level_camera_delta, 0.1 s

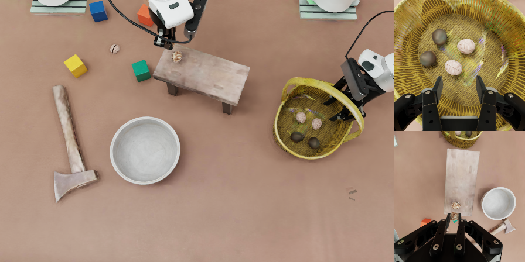R -78 756 500, 0 100 0, -28 0 -96, 26. L 416 958 378, -47 86 -19, -12 15 98, 55. Camera 1033, -1 95 31, 100 1 0

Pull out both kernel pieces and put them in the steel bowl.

R500500500500500500474 L514505489499498495499
